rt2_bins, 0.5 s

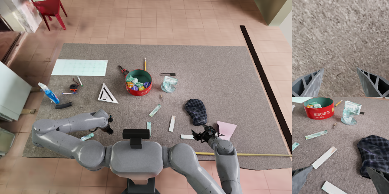R 249 -389 207, 73 33 -59, 40 -92 -2, 82. L 261 250 71, 1 -1 -100, -61 -79 0, 49. Camera -151 -35 1303, 50 0 -86, 1 -100 1

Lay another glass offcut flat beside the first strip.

0 128 128 128 128 128 128 2 120 170 124 129 128 104 101
